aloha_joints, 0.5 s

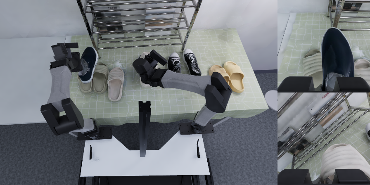R joints 55 94 68 -6 56 66, 353 4 198, 95 -8 -30, -25 -76 -60, 9. L joints 15 77 65 -32 12 11, 351 365 178, 73 -2 -68, -2 -100 1, 7. Camera -190 43 879, 45 -1 -89, -5 -100 -1
[0.263, 1.347, 1.135, -0.561, 0.215, 0.191, 0.10, 0.966, 1.649, 1.189, -0.102, 0.973, 1.160, 0.12]

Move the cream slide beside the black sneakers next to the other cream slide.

[0.263, 1.347, 1.135, -0.561, 0.215, 0.191, 0.00, 1.146, 1.751, 1.343, -0.337, 1.129, 1.390, 0.00]
